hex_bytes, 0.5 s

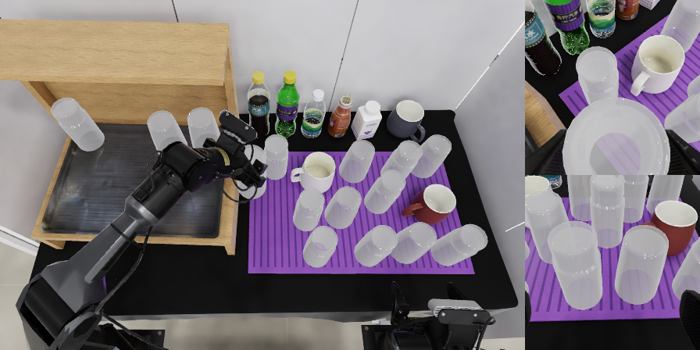R 307 673 101, 2 49 87, 100 1 -3, 101. L -29 612 356, 42 76 49, 76 -1 -65, 60. Camera 865, -1 89 46, 100 1 0

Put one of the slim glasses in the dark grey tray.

8008008008008008000006A84EF66E9627FF68DD0B
